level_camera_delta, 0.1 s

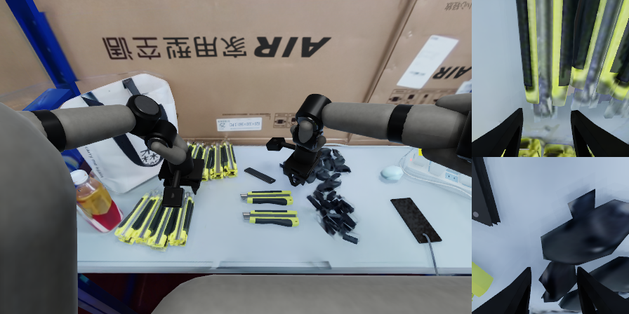R 189 538 438, 0 100 0, 60 0 80, 41. L -126 514 376, 0 100 -1, -100 0 4, 42. Base. Camera 550, 1 72 70, 100 -1 0

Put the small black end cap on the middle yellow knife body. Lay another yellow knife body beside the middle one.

R501500499500500500499 L500500500500500500499 B500500500
